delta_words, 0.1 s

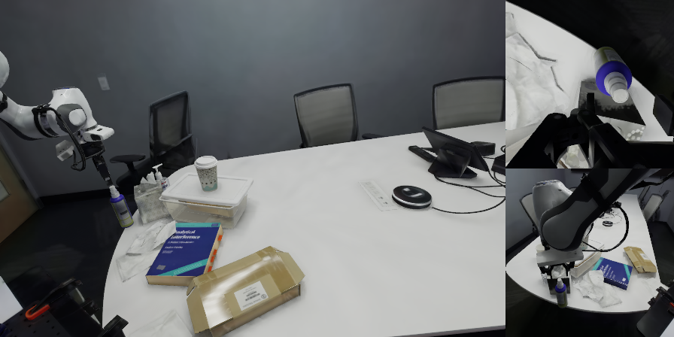R -605 424 847, 1 100 1, -60 0 80, 60. Camera 644, -5 46 89, 99 11 0

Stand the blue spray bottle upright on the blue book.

R left 3 down 8 away 3 tipnear 1 tipleft 1 open 1
